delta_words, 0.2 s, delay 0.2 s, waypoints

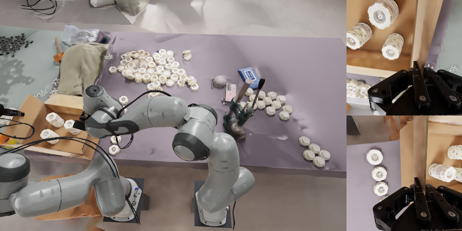R -443 923 406, -38 92 -5, -92 -37 17, 4. L -847 906 474, 18 93 32, -98 14 14, 4. Camera 1171, 0 89 46, 100 0 0

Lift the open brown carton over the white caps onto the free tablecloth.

R up 3 tipaway 0 close 4 L up 4 tipaway 0 close 4
